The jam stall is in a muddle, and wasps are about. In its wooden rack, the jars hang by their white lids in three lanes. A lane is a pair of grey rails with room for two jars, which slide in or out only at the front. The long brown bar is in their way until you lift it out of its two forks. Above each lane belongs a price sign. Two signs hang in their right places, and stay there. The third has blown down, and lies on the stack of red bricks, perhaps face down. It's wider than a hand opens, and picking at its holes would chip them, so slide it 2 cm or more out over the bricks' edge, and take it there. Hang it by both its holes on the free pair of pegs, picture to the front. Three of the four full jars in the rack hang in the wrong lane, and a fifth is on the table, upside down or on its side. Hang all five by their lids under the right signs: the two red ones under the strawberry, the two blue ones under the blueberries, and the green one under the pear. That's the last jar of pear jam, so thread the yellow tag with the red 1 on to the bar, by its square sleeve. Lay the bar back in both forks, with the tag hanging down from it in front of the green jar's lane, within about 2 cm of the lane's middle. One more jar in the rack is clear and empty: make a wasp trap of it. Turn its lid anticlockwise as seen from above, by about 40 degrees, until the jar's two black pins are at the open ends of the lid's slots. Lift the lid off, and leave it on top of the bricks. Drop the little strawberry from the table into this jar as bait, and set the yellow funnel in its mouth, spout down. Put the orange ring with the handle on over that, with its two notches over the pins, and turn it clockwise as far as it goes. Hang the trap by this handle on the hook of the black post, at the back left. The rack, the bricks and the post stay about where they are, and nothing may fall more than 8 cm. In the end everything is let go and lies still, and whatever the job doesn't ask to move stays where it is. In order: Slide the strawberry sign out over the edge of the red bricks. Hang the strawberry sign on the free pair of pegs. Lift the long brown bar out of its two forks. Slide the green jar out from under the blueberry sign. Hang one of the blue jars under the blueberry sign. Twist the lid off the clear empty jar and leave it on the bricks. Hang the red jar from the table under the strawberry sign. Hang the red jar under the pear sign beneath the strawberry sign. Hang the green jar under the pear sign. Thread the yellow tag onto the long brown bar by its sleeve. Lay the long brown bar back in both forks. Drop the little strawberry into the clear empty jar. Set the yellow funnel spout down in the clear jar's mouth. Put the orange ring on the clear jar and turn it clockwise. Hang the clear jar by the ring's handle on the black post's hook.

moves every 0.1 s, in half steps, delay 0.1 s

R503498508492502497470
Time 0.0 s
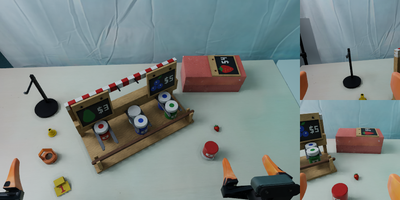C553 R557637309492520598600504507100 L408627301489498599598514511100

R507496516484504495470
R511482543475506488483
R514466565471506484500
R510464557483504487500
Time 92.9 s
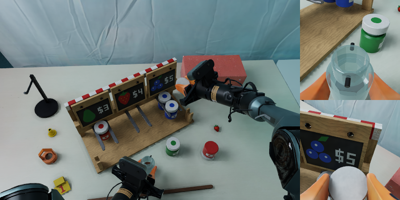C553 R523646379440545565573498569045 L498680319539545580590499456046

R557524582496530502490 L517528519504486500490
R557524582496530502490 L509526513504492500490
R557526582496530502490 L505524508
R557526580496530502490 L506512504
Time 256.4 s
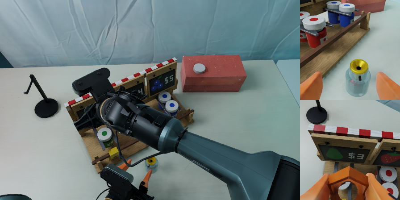C553 R464628339464575555583499556043 L492670314545532583588499453065

L520544501492496505500
L514530499494498504500
L512526499494498504500
L510526497494498504500
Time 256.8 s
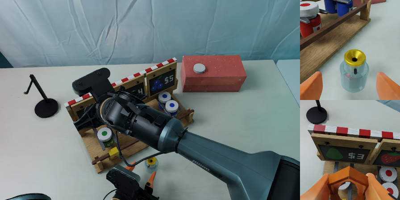C553 R464628339464575555583499556043 L495676314543536583589500454065

L510526499494498504500
L510526499494498504500
L510526499
L510526499
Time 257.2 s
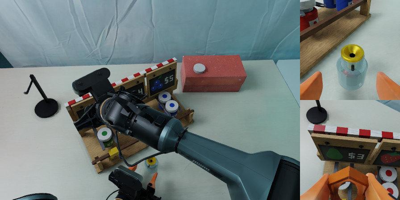C553 R464628339464575555583499556043 L496679314542538582589500455065

L508520499
L506514496
L504508496
L504508496
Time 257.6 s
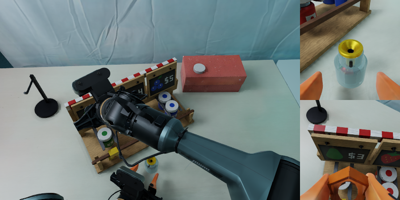C553 R464628339464575555583499556043 L497681315541539582589501455065

L504506496
L504506496
L502506498
L500506498
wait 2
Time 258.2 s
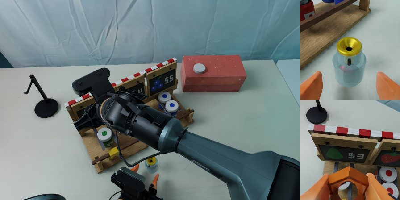C553 R464628339464575555583499556043 L497682314541540582589500455065

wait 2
L507506512498498500500
L513512523
L511512523
L508510525
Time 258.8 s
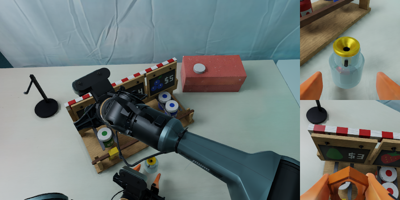C553 R464628339464575555583499556043 L498683316540540582590499456065

L509508523
L511506521500502502500
L509506515
L509506513
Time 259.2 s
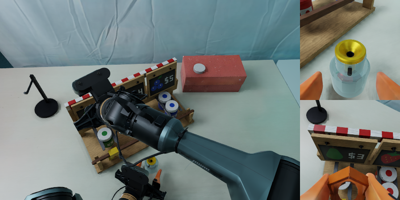C553 R464628339464575555583499556043 L499685319539541582591498458065

L509506515
L509504517
L509504517
L505502510
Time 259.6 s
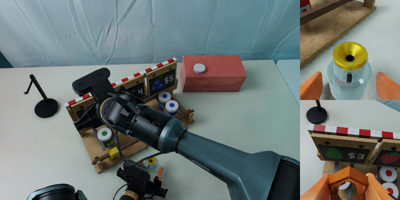C553 R464628339464575555583499556043 L500686321539541582591497459065

L504500506
L504500502
L502498502
hold
L502498502
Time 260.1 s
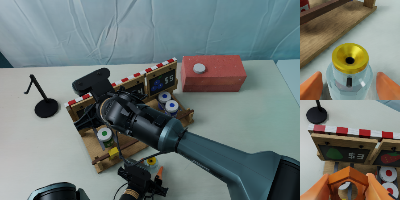C553 R464628339464575555583499556043 L501686322539541582591498458065

hold
hold
hold
hold
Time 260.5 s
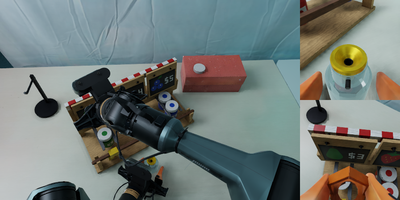C553 R464628339464575555583499556043 L501686322540541582590499457065

L500500500500498500460
L500500500500498500460
L500500500500498500460
L500500500500500500460
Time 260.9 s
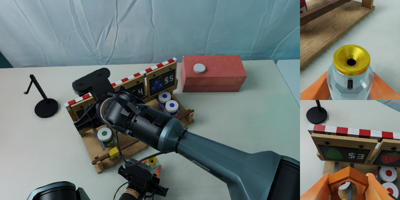C553 R464628339464575555583499556043 L501686322540541582590499457046

L500500500500500500460
L500500500500500500460
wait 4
R502504500504496500490 L498474498
R504508502510494501490 L496450498
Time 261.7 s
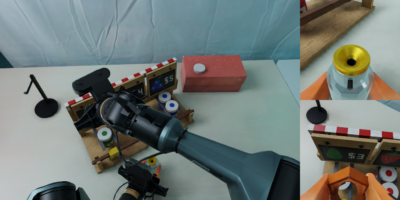C553 R464628339463575555583499556043 L501686322540542582590499457046

R510518503520488501490 L477440481500514502490
R512522505528482504490 L456438465502526502490
R510518505526482506490 L454454465502526504490
R510522499525476510490 L455464459502532502490
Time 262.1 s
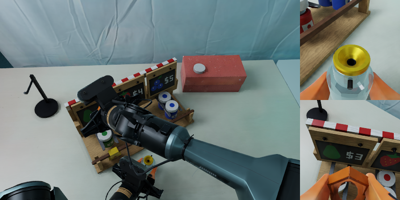C553 R466632339459569559578494562043 L497678319545543578586502450046

R514528493525470512490 L451464453502538502490
R511522491517476509490 L462472464502530500490
R511524481513470511490 L465470460504534498490
R514526473509462513490 L463466458504538498490
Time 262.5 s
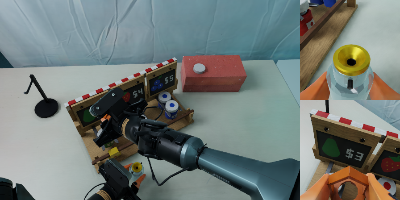C553 R468637339447560560570490571043 L489675312556547568576505435046

R512520465511456515490 L455464451504546498490
R509512460513454517490 L455468447504550500490
R499498450513452517490 L459472445504550500490
R494492439511450517490 L464476444502552500490
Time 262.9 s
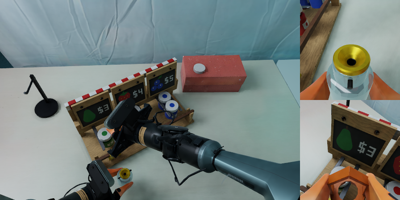C553 R471641334430552549553492584043 L481671305569548554558507419046

R491492423507448512490 L467482446502550502490
R492494413503448508490 L467488446500550504490
R492496407502450506490 L475494454500540504490
R494498403502450504490 L482496463498532502490
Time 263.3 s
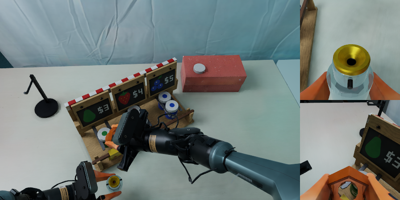C553 R470640322415545529527491596043 L475669299580548535535510407046

R498498432500466504490 L491496477498518500490
R502498432500466502490 L499492490498508498490
R505498428500466502490 L502490498
R504500436500470502490 L504488502
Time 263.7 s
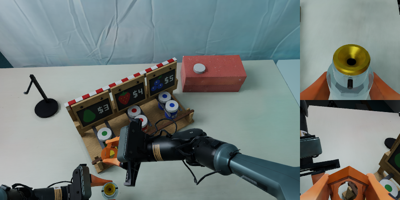C553 R469639310410542509506490599043 L473669295582551525524509403046

R506500438498472502490 L502490502
R508502444500476500490 L502490500
R507502448500476500490 L502494500
R507502454500480500490 L502494500
